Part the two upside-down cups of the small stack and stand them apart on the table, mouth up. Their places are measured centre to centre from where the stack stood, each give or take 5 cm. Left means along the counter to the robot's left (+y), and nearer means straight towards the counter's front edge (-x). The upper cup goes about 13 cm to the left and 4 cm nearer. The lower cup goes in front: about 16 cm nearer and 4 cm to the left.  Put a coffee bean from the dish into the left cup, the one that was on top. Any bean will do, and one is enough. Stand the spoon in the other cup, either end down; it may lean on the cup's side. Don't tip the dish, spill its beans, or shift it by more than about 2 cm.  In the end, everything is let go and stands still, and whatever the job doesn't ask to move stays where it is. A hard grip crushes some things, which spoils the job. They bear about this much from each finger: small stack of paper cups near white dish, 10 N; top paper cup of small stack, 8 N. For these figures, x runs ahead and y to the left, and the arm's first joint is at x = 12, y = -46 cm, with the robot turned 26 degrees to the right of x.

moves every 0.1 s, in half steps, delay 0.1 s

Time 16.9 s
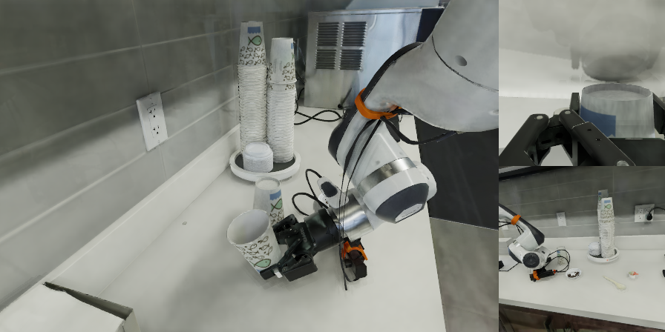C528 R499614360413548490512500401062e572487298

hold
hold
hold
hold
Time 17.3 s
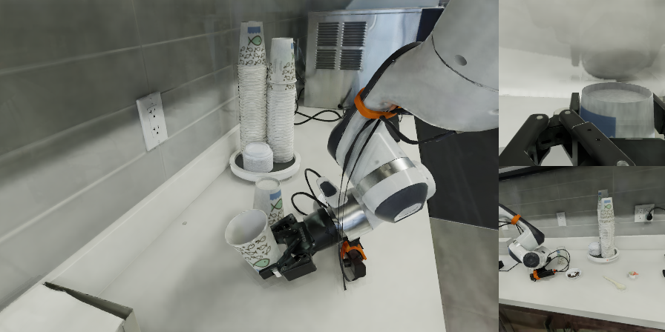C528 R499614361413548490512500401062e572487298

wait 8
R508502501
R512506502499500496500
R516506502
R520506501
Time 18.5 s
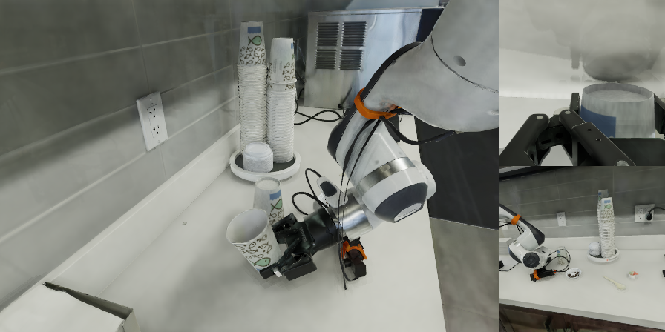C528 R500615361413549490511500401062e572487298

R524506499
R528506498499498496500
R523504495
R517500494
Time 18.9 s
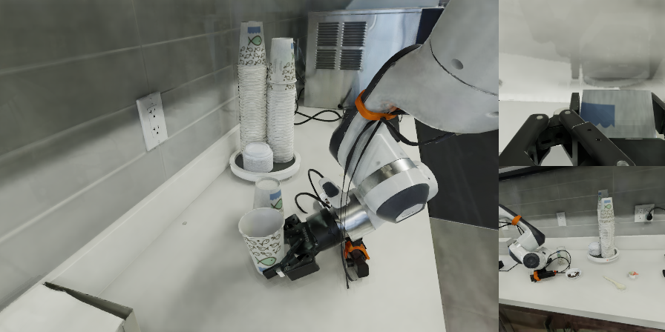C528 R501616362414550491510500401062e572487298

R513498492
R513498492
R513498492
R513498492
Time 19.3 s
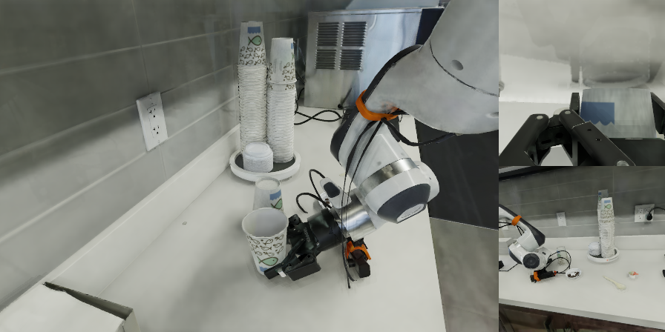C528 R502616362414550491510500401062e572488298

R511498492
R507496491
R503494492
R501492492
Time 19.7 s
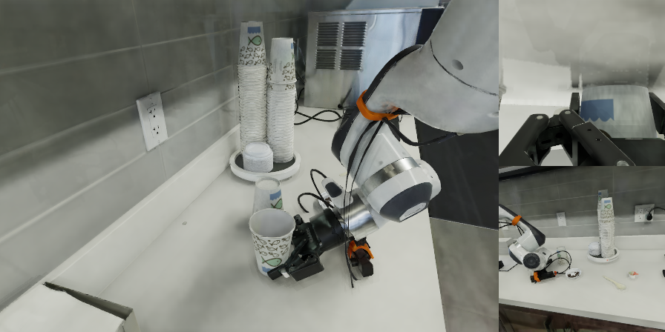C528 R503617362415552490511500401062e572487298

R499492492
R499492494
R497494496
R500494498
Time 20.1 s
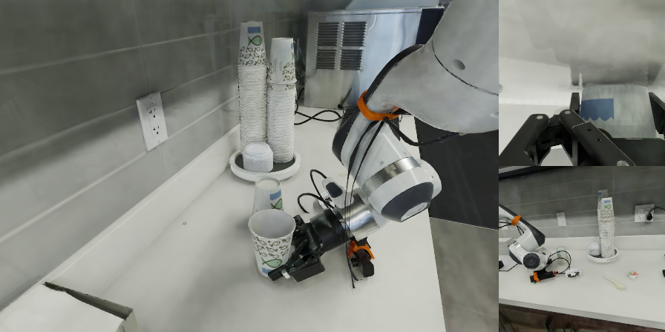C528 R503616361415551490512500401062e572487298

hold
hold
hold
hold
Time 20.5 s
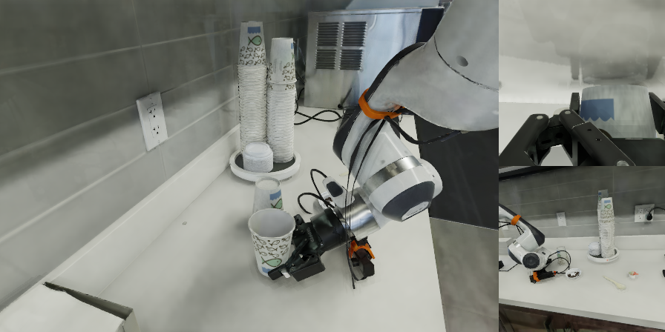C528 R503616361414551490512500401062e573487298

hold
hold
R498502500500500500522
R498502500500500500522
R498502500500500500520
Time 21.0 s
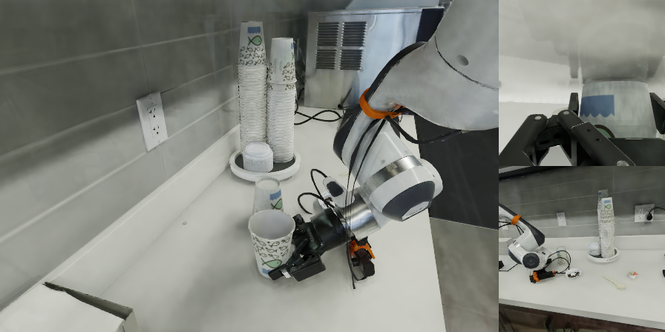C528 R503616361414551490512500401073e573487298

R498502500500500500511
hold
hold
hold
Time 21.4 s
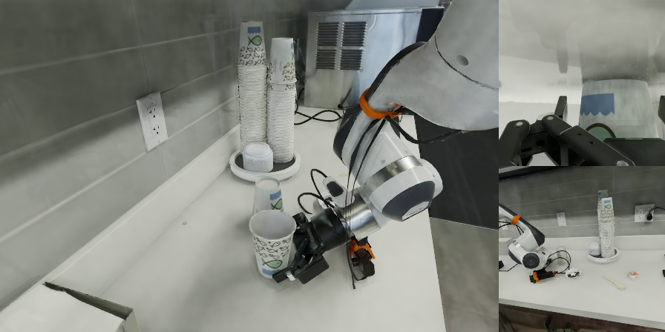C528 R504616361414551490512500401084e573486298

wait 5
R527490504
R553478507
R578464511
R592450511
R592446507
R587430528499504510500e549448515
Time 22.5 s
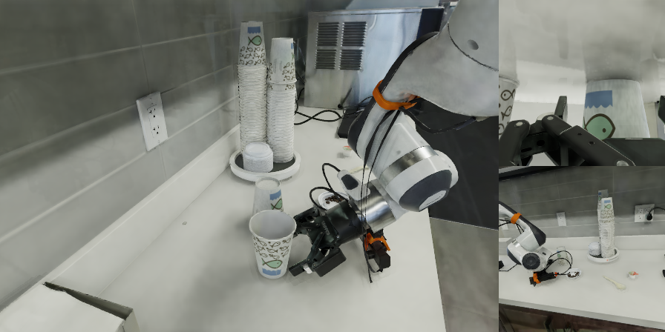C528 R515612364415552489512500401084e576483300

R584420551498506516500e542458526
R562422570499508520500
R541432579499508522500
R523442582497508525500
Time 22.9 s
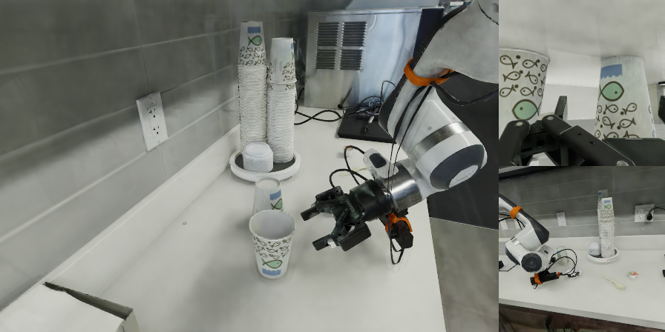C528 R525602373411544492509500400084e580479304

R512460561499506518500
R503464568500504516500e485522534
R494470570500504516500e478530533
R488474574500504516500
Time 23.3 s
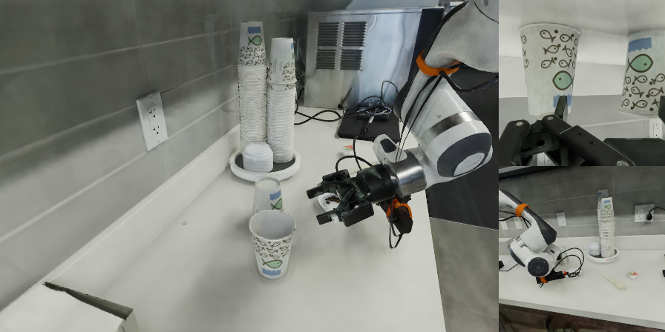C528 R526594382406534495506500400084e581479311

R488480574500506514500
R481490567498506512500
R473498554495506511500
R470504545495506509500
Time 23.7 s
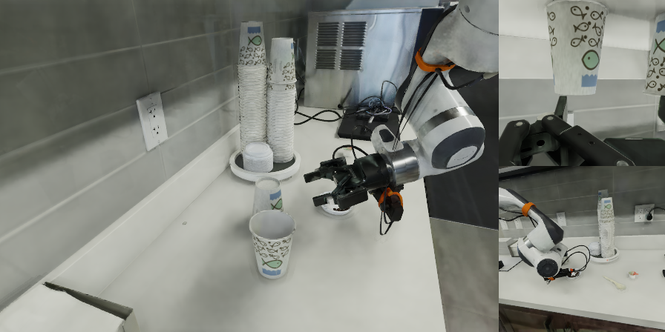C528 R525590391404527497504502400084e579482315

R471508536495504507500
R476508534495504505500e471536508
R478506531495504505500e473534506
R480506531495506505500
